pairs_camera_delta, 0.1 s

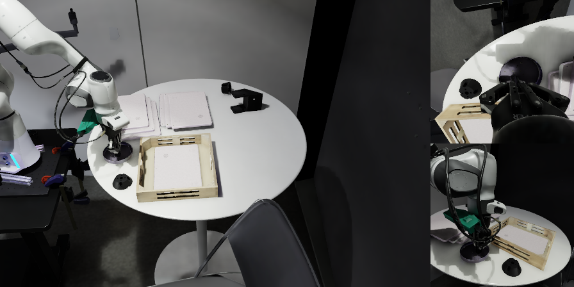R -383 37 1475, 0 76 64, 2 -64 76, 7. Camera 1006, 0 -76 -65

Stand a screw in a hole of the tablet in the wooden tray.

position x=+2 y=+3 z=+1 rotation rx=-0.1 ry=-0.3 rz=-0.3 grip=-1
